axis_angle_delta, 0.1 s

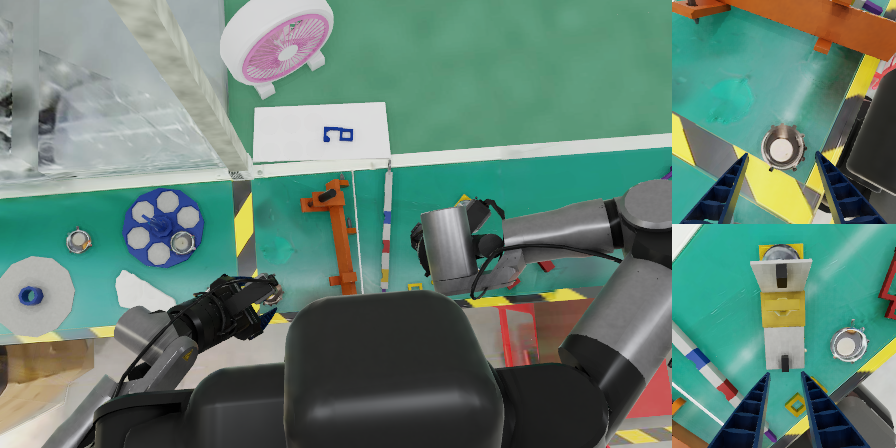R 239 -198 73, 12 -12 -98, -69 -72 0, 30. L 188 144 30, 28 -50 -82, -87 -49 0, 65. Camera 129 3 1147, 17 -1 -99, -8 -100 0

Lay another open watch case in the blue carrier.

right position: 0.0 0.0 0.0; gripper: 3.0
left position: 0.4 -0.8 -1.2; rotation: 0.51 0.09 -0.85 0.1; gripper: 6.6
